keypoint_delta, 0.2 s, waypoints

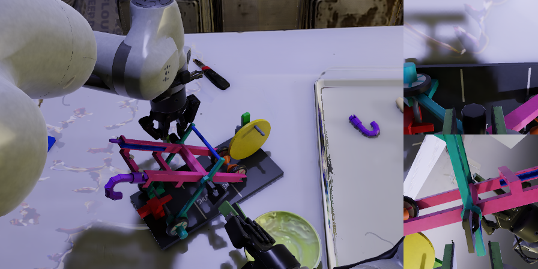R -11 717 383, -54 0 84, -46 -84 -29, 30. L -129 711 569, -5 100 -3, 84 6 54, 32. Camera 846, -7 78 63, 100 9 0

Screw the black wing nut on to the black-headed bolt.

R497501504503503501499495498 L500500500496500497504500502
